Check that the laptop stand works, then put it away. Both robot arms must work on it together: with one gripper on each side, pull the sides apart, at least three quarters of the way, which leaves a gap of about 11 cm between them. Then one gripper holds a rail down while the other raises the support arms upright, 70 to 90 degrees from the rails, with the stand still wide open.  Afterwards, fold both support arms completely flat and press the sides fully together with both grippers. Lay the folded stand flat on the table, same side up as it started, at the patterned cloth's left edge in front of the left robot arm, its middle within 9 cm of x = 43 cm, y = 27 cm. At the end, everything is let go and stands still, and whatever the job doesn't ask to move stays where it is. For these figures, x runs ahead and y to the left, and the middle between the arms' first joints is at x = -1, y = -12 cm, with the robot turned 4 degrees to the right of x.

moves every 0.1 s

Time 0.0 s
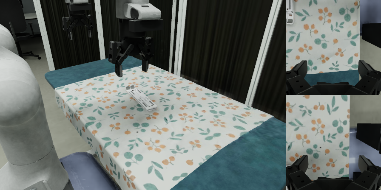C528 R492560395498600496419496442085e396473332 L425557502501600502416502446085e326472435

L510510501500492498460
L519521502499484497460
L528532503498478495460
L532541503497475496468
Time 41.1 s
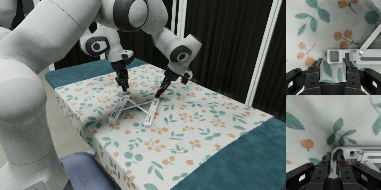C528 R521626487454588511478500402008e479512402 L478622496525597494478500402034e391478483

L502501501500498497500
hold
L499502498
L498501498
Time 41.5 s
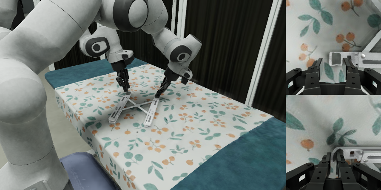C528 R521626487454588511478500402008e479512402 L479622496527596494480500402034e392479483

L497500498
L498499499
L498498500
L498498501
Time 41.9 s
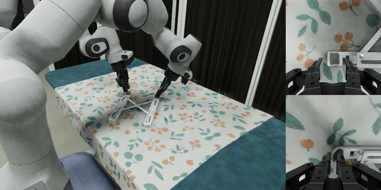C528 R521626487454588511478500402008e479512402 L479623495528596494480500402034e392479483

L498498501
L498498501
L500502503
L502505505
L503508505
L504511505
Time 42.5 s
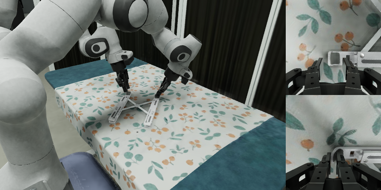C528 R521626487454588511478500402008e479512402 L479623496528596494480500402034e392479483

L504512504
L505513502
L506511501
L507509501
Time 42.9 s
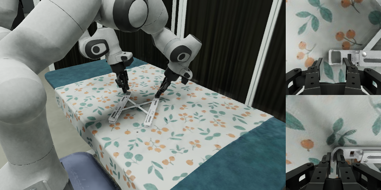C528 R521626487454588511478500402008e479512402 L478624496528596494480500402034e393480484

L507507502
L507505502
L507505503
L507505503
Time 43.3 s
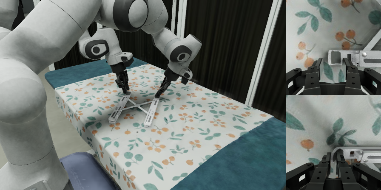C528 R521626487454588510478500402008e479512402 L478625496528596494480500402034e393480484

L507505502501501501466
L505504501500501501466
L503502500500501501469
L501500500500501501485
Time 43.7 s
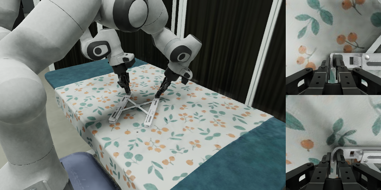C528 R521626487454588510478500402008e479512402 L480626496528596495478501402008e395481484

R499491500 L499490501500500501492
R497482500 L499481501500499501492
R494480501 L502478500500499501492
R490479501 L503478499
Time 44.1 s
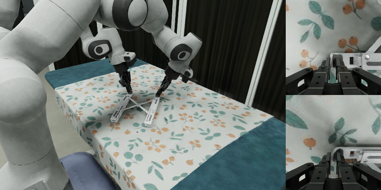C528 R522624487454588511478501402008e479511402 L482625497528596495478501402008e395481484

R483484501 L504482497
R478489500 L505486495
R473493500 L509490493
R470495501 L513492492
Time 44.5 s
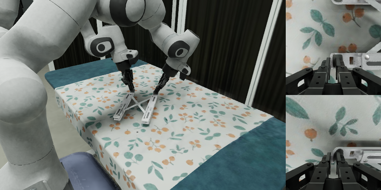C528 R519621488454588511479501402008e477508402 L486622496528596495478501402008e395481483

R469496502 L516493493
R471497503 L518495494
R476498502 L515496495
R480499502 L514498496
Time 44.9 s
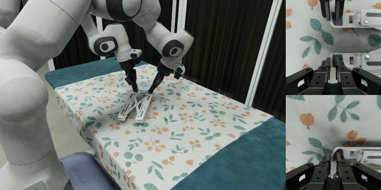C528 R512620489453588510479500402008e475505402 L490620494528596495478501402008e397481481

R483499501 L512498497
R484499501 L510498497
R485499501 L510498498
R485499502 L509498498
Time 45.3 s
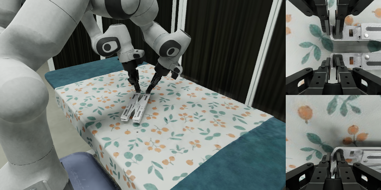C528 R509620490453588510479501402008e473504402 L494621493528596495478501402008e399482481

R486498502 L508498498
R487498501 L507498498
R488498501 L505497499
R489498500 L504497499
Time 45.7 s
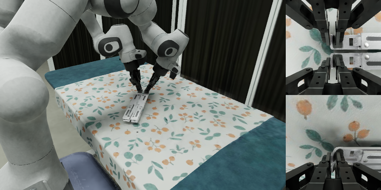C528 R507620490454588510479500402008e473503402 L496621493528596495478501402008e400483481

R491498500 L502497499
R492498500 L501497500
R493498500 L500497500
R493498500 L500497500
R493498500 L499497500
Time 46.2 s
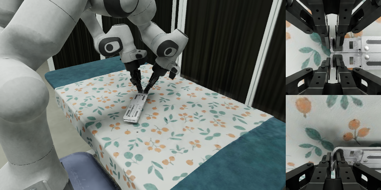C528 R506620490454588510479501402008e472503402 L496621493528596495478501402008e400483481

R494498500 L499498500
R495498499 L500497500
R496498499 L500497500
R496497500 L501496500
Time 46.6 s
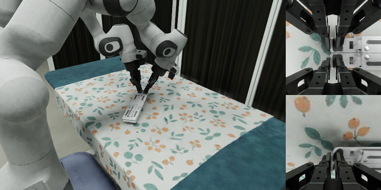C528 R505620490454588511478501402008e472502402 L496621493526596494478500402008e400483481

R497497500 L501496500
R497497500 L501496500
R497498500 L501497500
R497498500 L501497500
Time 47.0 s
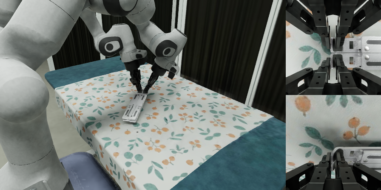C528 R505620491454588511478501402008e472502402 L496621493526596495478500402008e400483481

R497499499 L502498499
R498499499 L502498499
R498499499 L502498499
R498499499 L502498499
R498499499 L502498499
R498499499 L502498499
R498499499 L503498499
R498499499 L503498499
R498499499 L503498499
R498499499 L503498499
R498499499499500500524 L503498499
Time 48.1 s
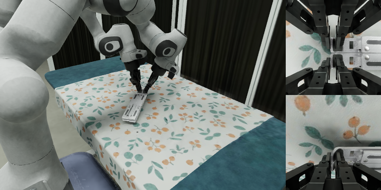C528 R505620491454588511477501403008e472502401 L496621493526596495478500402008e400483481

R498499499499500500524 L503498499
R498499499499499500524 L503498499
R503501499500499499514 L502498499
R510505498
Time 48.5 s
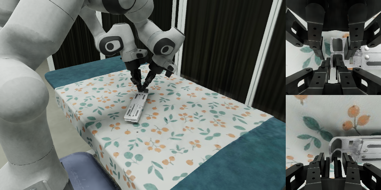C528 R501618491452587510478499403032e471501401 L497620493526596495479500402008e400483480

R513508497 L499501499
R512509497 L498501499
R510508499 L498501499
R506507502 L498501499
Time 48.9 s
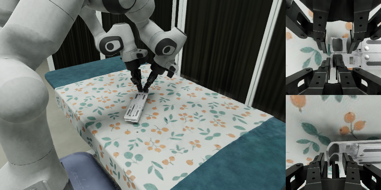C528 R504618489453588510477499403032e472500401 L497620493527596495479500402008e400483480

R503507504 L498501499
R502506505 L498501499
R501504505 L498501499
R501490502
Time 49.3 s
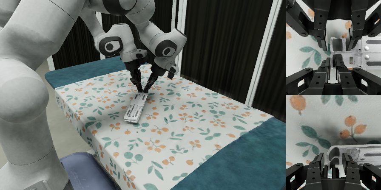C528 R504620489454588510478500403032e472501401 L496620493527596495479501402008e400483480

R502476500
R505466489500500500540
R506459476500500500540
R506459467499500501540
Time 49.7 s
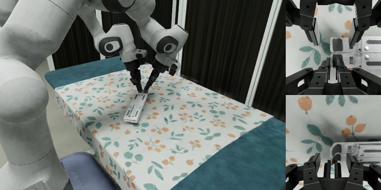C528 R506616490455589511478501402045e471500400 L496620493527596495479501402008e400483480

R507464455499500501540 L497497504
R506470447499500501527 L494496508500501500492
R504476444499500501513 L492494512
R503479441 L486493519500504500492
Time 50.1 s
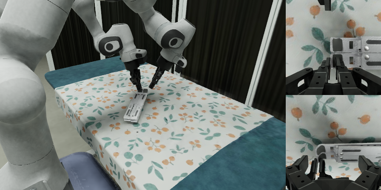C528 R511608480455589512478502403085e470493394 L496620494527596495479501402008e400483481

R502479441 L481491523499507500492
R501479443 L477490525499508500492
R499474449 L472490530499509501492
R498470455 L468490533499510502492
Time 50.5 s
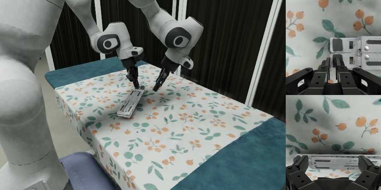C528 R516604465455589511478501403084e469487387 L491620504528596493472502404008e395482487

R496467461 L466489533499510502492
R494467469 L465489533499511502492
R493468474 L465490533499511502492
R492470478 L464491533499512502492
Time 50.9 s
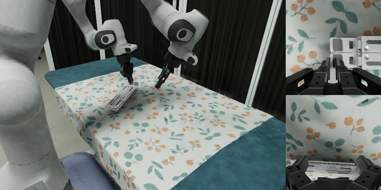C528 R517598459455589512478501403084e466483383 L483619514527596491464502407008e389482491

R491478482 L473492521499509501492
R490485485 L474493521498509501492
R490490487 L473493521498510501492
R490493487 L470492526498511502492
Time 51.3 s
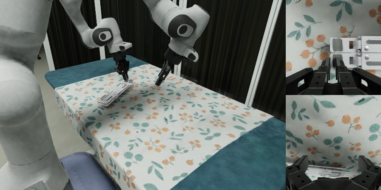C528 R517594457456589512478502403084e464481381 L475619525526596489454502411008e384481495

R491493488 L476492520498508502492
R491493488 L476491524498508501492
R493492490 L477490526498510501492
R495493492 L475490530498512501492
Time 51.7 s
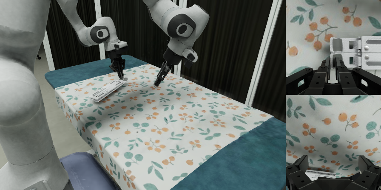C528 R516593455454588511478500403084e464480380 L467619533524596488447502415008e380481497

R497495495 L481490523498509501492
R499498498 L480490526497509500492
L479491527497510500492
R500503502 L476492531497511500492
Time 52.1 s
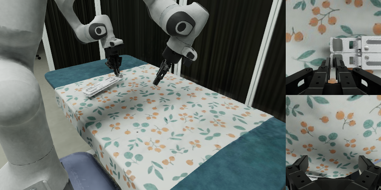C528 R515591454455588511478500403084e462479379 L461618541523596486441502419008e377481499

R501503503 L473493536497512500492
R501503503 L472495538497512500492
R502502503 L476497534497511500492
R502502503 L477501534497511501492
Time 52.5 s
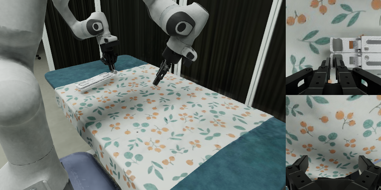C528 R515592454454588511478500403084e462479379 L453616552521596484433503426008e372481501

R502502503 L477505535497512501492
R502502503 L484506526497510501492
R502502503 L485511526497509500492
R502502503 L485514525497510500492
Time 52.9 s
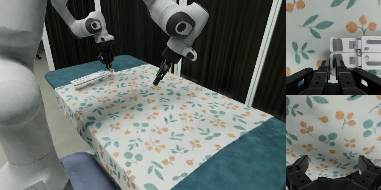C528 R515592454454588511478500403084e462479379 L447616560520596482427502431008e370483505

R502502503 L486518522497508501492
R502502503 L487521520497506501492
R502501503 L492521515497505501492
R502500503 L495519509497504501492
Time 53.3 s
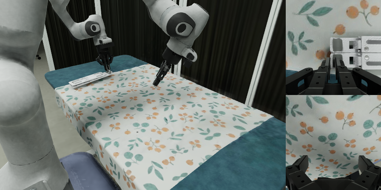C528 R515592454454588511478500402084e463479379 L442622566519596481424502435008e370488510

R502499503 L498515506498503500492
R501499502 L500511504498503500492
L500507505
L500506505
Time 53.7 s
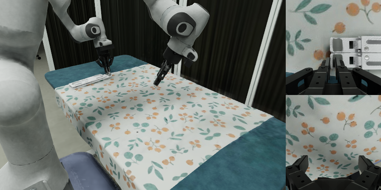C528 R515592454454588511478501402084e463479379 L442625566519596479424501435008e370490512

L499505506
L499506506
L499506506
L499506506
L500505506500502501526
L500505505500503501526
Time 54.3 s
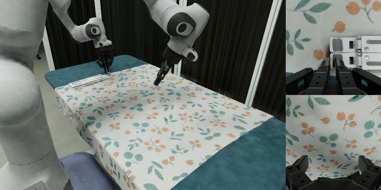C528 R515592454454588511478501402084e463479379 L442626566519596479423501436015e370490512

L500504505500502501525
L500503502499502500513
hold
hold
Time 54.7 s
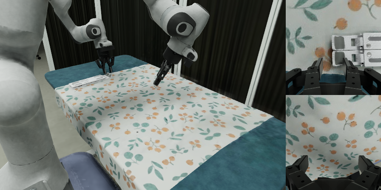C528 R515592454454588511478501402084e463479379 L442627567518596479422501437034e370492514

L499499498
L500498499
L500498499
L500498499
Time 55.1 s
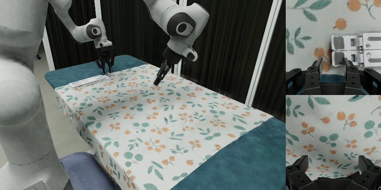C528 R515592454454588511478501402084e463479379 L442627567518596478422500437034e370492514

hold
L499487499
L499476499
L499463499501499500540
L499454498501499500540
L499452496500499500540
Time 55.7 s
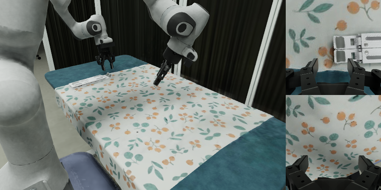C528 R515592454454588511478501402084e463479379 L443622569517596479421500438050e370490512

L498457494500498499535
L497464494499498499522
L497473493499498499509
L496479493
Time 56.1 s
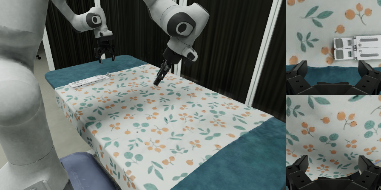C528 R515592454454588511478501402084e463479379 L443611569516597479421500438085e369484506

L497483493499498498500
L498484493499498498500
L498484493499498498500
L497483493
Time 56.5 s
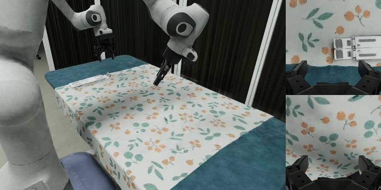C528 R515592454454588511478500402084e463479379 L443608569516597479421500438085e369483505

L497483493
L497486493
L498489493
L498491493
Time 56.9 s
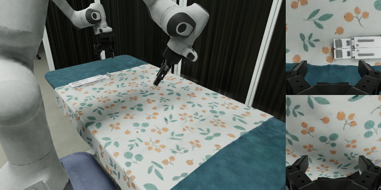C528 R515592454454588511478500402084e463479379 L443606569516597480422500438085e369482504

L498493493
L498493493
L498493493
L497494493
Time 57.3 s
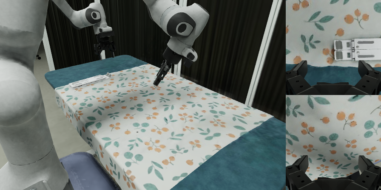C528 R515592454454588511478500402084e463479379 L443605568517596479422500437085e368482503

L496496494
L496498495
L498499497
hold
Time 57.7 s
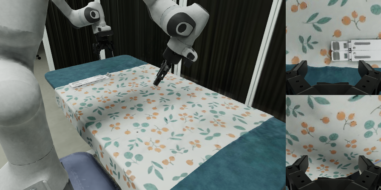C528 R515592454454588511478500402084e463479379 L442604567518596479422500437085e368480502

hold
L502501502
L501502502
L501502502
L501502502
L501502502
L501502502
L501502502
L501502502
L501502502
L501502502
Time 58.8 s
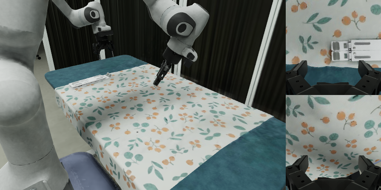C528 R515592454454588511478500403084e463479379 L442604567518596479422501437085e368480501

L501502501
L501502501
L501502501
L501502501
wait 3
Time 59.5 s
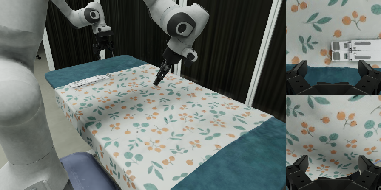C528 R515592454454588511478500403084e463479379 L442604567518596479422501437085e368480502

done
